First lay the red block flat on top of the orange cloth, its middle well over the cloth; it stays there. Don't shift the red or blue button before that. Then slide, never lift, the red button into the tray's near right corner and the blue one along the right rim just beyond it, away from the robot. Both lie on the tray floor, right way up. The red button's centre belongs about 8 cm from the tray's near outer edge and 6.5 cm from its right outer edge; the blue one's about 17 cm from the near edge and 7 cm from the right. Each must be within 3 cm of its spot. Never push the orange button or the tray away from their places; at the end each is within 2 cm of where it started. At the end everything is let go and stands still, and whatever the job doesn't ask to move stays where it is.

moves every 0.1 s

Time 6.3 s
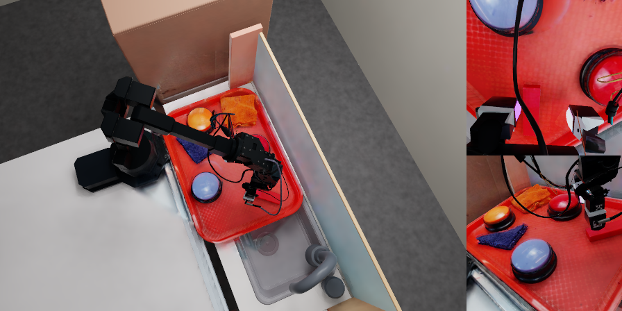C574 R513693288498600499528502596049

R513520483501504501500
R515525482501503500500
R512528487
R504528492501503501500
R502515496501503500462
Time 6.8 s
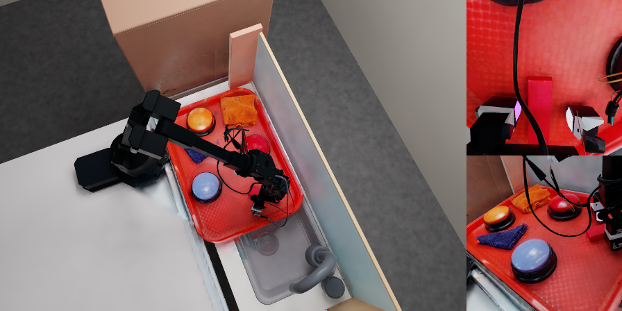C574 R518704283499600499529502596043

R501506498501503500462
R501501497501503499476
R501502498501502500488
R502501498501502499488
R501501498501503499488
R501484498501502500490
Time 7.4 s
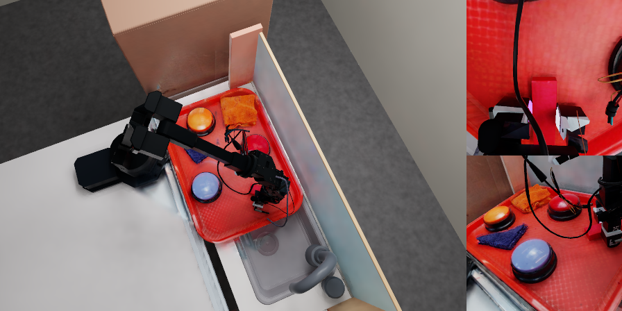C574 R518704283498600499529502596024

R501466499
R499457507501497499490
R501452513500493496490
R501469510500496497490
R503486505
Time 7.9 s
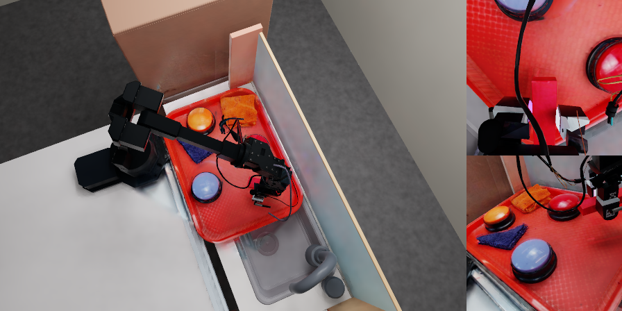C574 R516689285498600499523502597024

R502496503
R502498501
R502498501
R502498501
R502498500
R502498501
R501498501
R502498500
R502498501
R501498501
R502498500
R498498515501496499490
R494497530501492499490
R496496527501493499490
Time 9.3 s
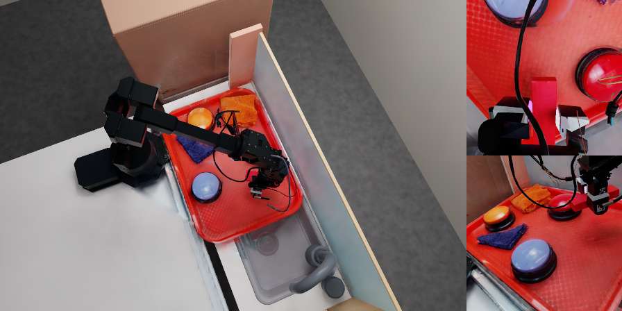C574 R515689291498600499516502599024

R496496530501492499490
R494497534501490499490
R492497540501488499490
R496497530501492498490
R496498530501492499490
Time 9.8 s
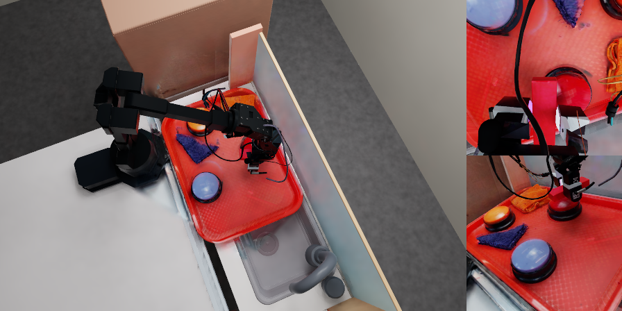C574 R511688305498600499500501600024

R494498534501491499490
R492498540501489499490
R495497529501492499490
R495497530501492499490
R493498534501491499490
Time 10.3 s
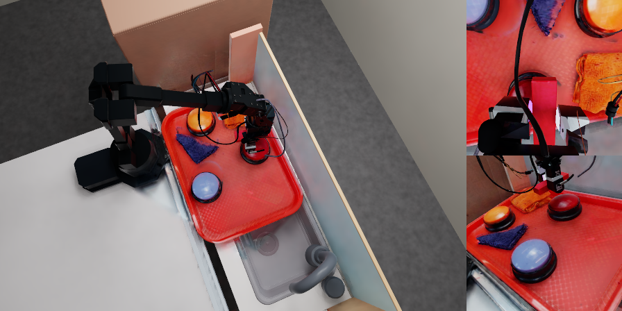C574 R508688318498600498483501599024

R491498540501489499490
R494499530501492499490
R494504529501493500490
R493510532501492500490
R492512533500492500490
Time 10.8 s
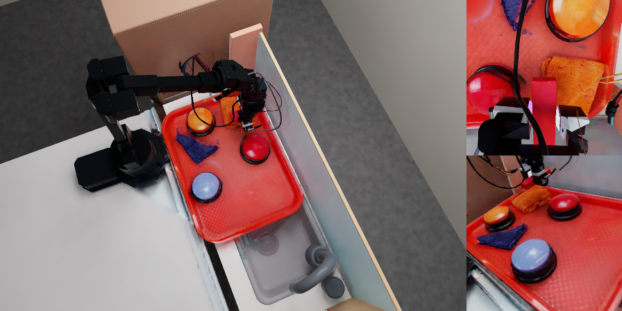C574 R505689333500600499468501595024

R492521527500494501490
R494530520500497501490
R496523511
R498515505
R500512502
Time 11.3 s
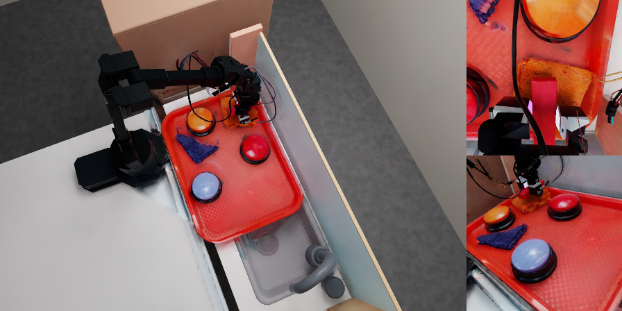C574 R503698339500600499463501593024

R500509501501502500520
R499506501501502501520
R501501501501502501516
R501499501
R501489500
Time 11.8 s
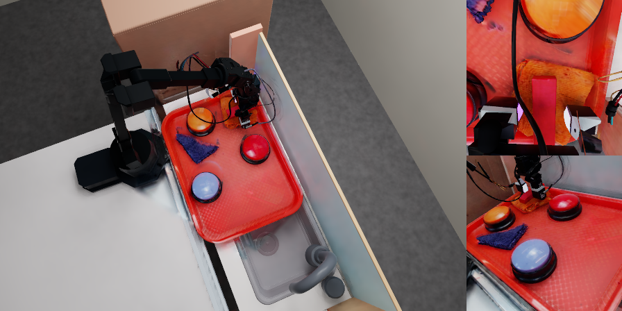C574 R503700339500600499463501593044

R501480500
R501475501500502500505
R504471502501502498505
R503481502
R502492501
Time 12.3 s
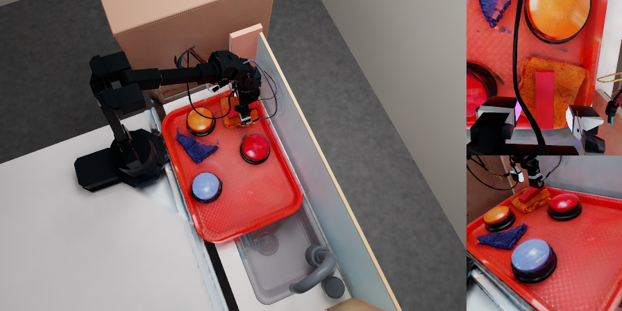C574 R503691339499600499463501593049

R501497502
R502497501
R501498501
R501498501
R501498501
R501498502
R502497501
R501498501
R501498502
R502497501
R501498502
R494495489500501502500
R487492477499501504500
R484491469499502504510
R484493465499503505510
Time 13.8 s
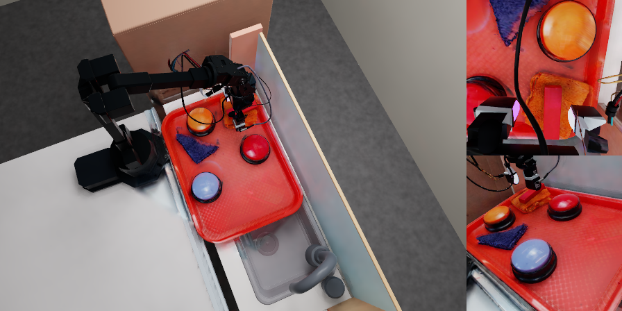C574 R497689332495600497460501592056

R484493465499503505506
R484495465499504504500
R483497465498504505500
R483498465498503505500
R483499465498503504500
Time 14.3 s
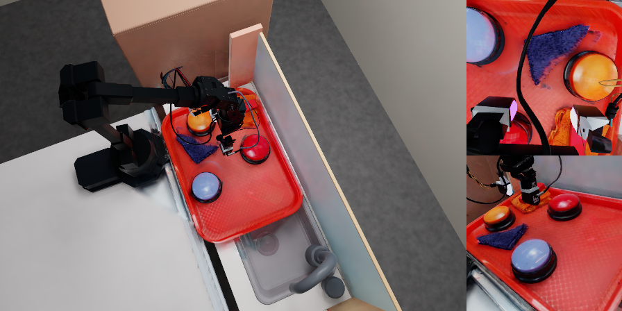C574 R489688317486599493459500591058

R482499464498504504500
R482499465498504505500
R483499465498504505500
R484500468498504505500
R485500472498504504500
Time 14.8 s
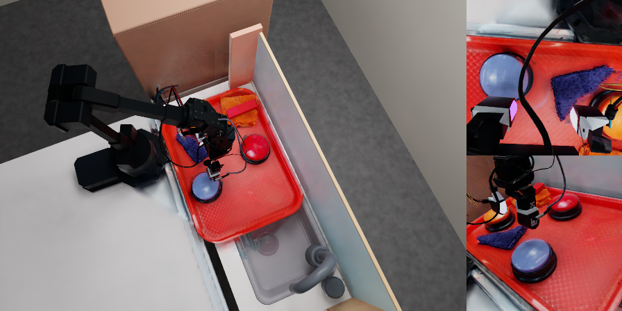C574 R481689302478597489458500591058

R488500477499504503500
R493499486500504502500
R494499488500504501500
R493499489499502501500
R493499488499503502500
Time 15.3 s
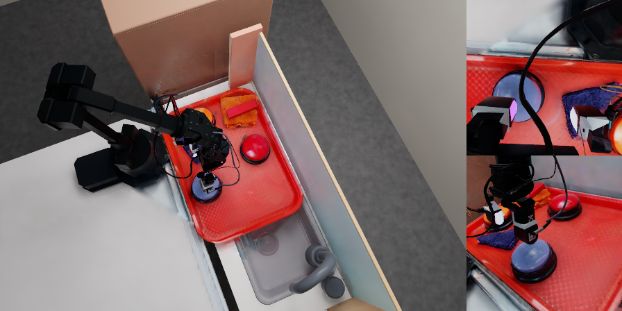C574 R477689295475596488458500591058

R495499490500503501500
R495500491500503501500
R495500492499503502500
R495499491
R495500492
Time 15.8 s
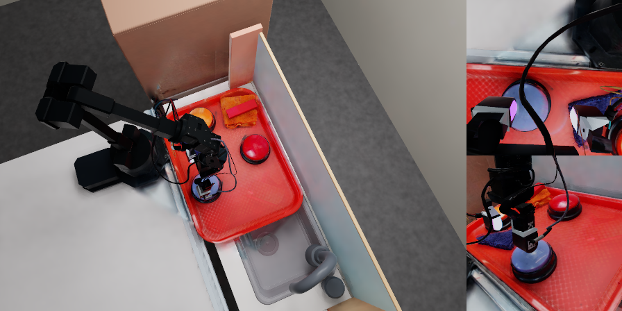C574 R475689292473595487458500591058

R496500495
R498499497
R500499498
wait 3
R493503487
R486508476
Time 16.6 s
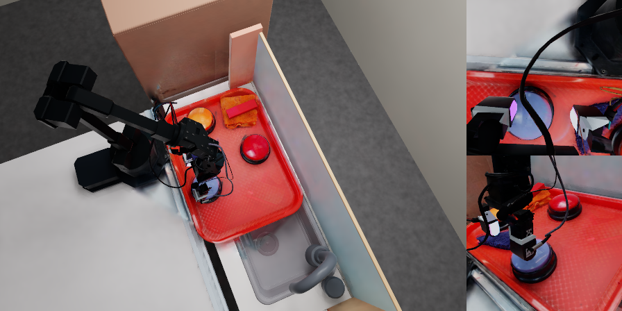C574 R473690288471595488458499591058

R486519476
R490528482500504500500
R493526491
R495522497501502502500
R510512502501507499500
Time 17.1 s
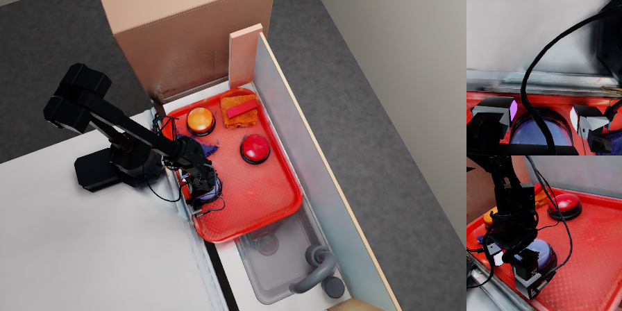C574 R470699282472595488460500592058

R522505504502513497500
R532504501503510493500
R537505497504506491500
R539506496503509490500
R539506497503512490500
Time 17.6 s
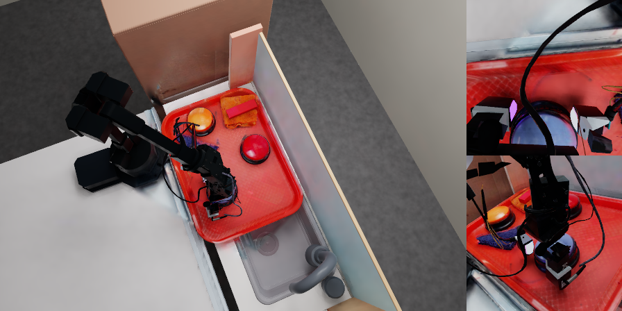C574 R484701282482598495474500597059

R539504497503513489500
R539502497502513489500
R537502497502512491500
R535502498501511493500
R526502499501509496500
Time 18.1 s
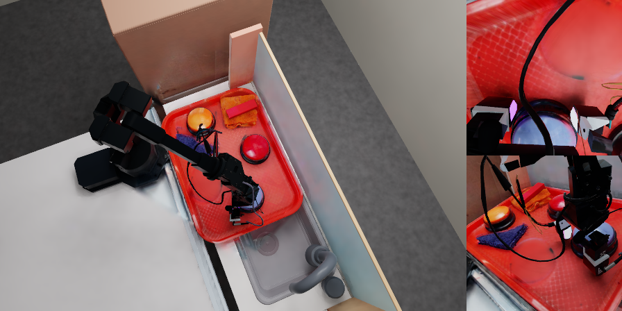C574 R501702279497600499494501600059

R519502500501506498500
R507488501501503499500
R498476502
R499466502
R503461501500501497500
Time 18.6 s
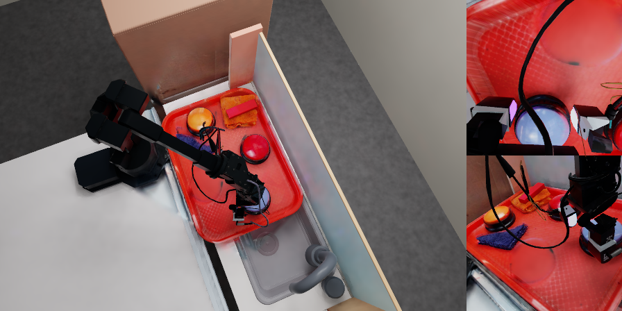C574 R502694279497600499498501600059

R504474501500501497500
R504489501
R502498501
R502499501
R503498502
R503498502
R502499501
R502499501
R502499501
R502498501
R502499502
R502499501
R502499501
R510497514503497494500
R517496528505494489500
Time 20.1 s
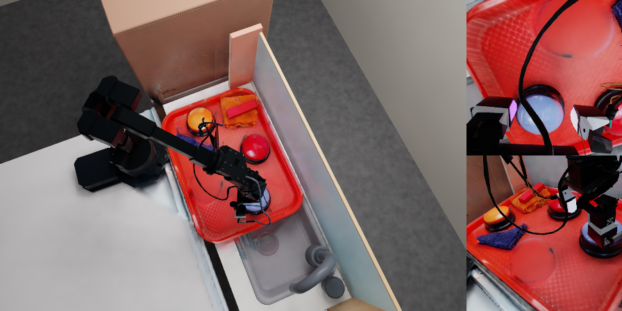C574 R505689282502600502497498600059

R512496523503495492500
R513497525502493491500
R517499531503491488500
R515499529503492490500
R515500532503491490500
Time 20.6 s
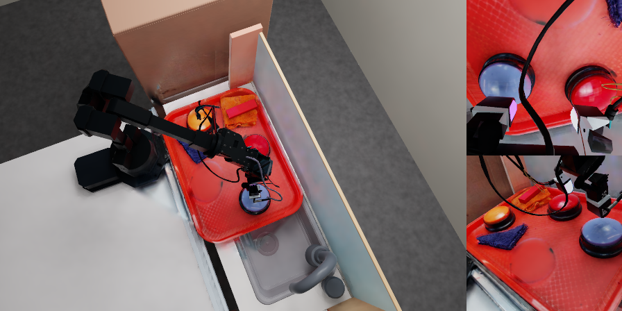C574 R512688293520598507485496599059

R517502534503491488500
R514502531503492490500
R513502531502492490500
R514502529502493489500
R512502528502493491500
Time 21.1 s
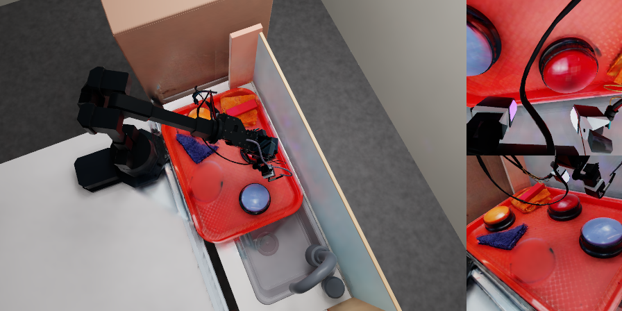C574 R520689306537592514472497596059

R508502521502495494500
R506503518501496495500
R506503516501496495500
R505503514501496496500
R504503512501498497500
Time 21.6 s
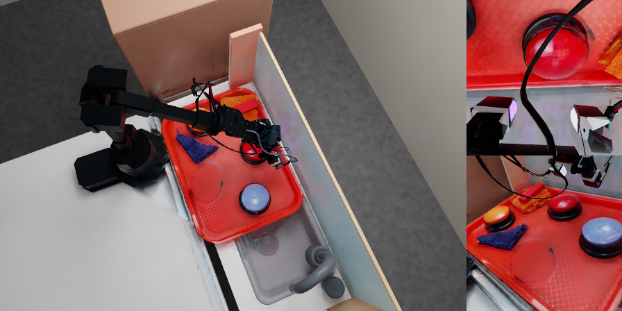C574 R523688313546587517466499594059

R503503510501498498500
R503503511501498498500
R503504510501498498500
R503504510501498498500
R502504508
